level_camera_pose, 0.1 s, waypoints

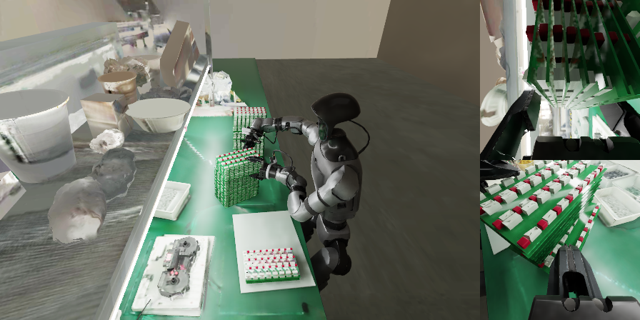R 12 634 1069, -43 50 -75, -86 1 50, 0. L 30 624 953, -88 4 48, 3 100 -2, 68. Camera 821, -1 53 85, 100 1 0
R503659517457550425414501550000 L507656488412504548503600498068

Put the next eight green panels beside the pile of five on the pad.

R508654521456549424414501550000 L508655488413502549502600499054
